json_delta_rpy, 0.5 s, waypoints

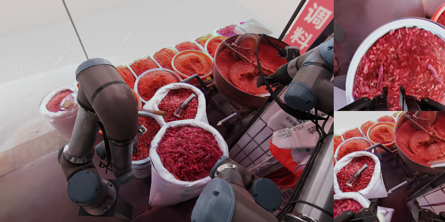R 396 -361 720, 43 6 -90, 6 -100 -4, 58. L 315 232 238, 24 4 -97, 92 31 24, 22. Camera -133 48 1297, 55 0 -84, 3 -100 3

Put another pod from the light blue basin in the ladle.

{"right": {"position": {"x": -0.1, "y": 0.0, "z": 0.0}}, "left": {"position": {"x": -12.9, "y": 3.3, "z": -74.6}, "rotation": {"roll": -0.4, "pitch": 1.5, "yaw": -6.4}, "grip": 0.24}}
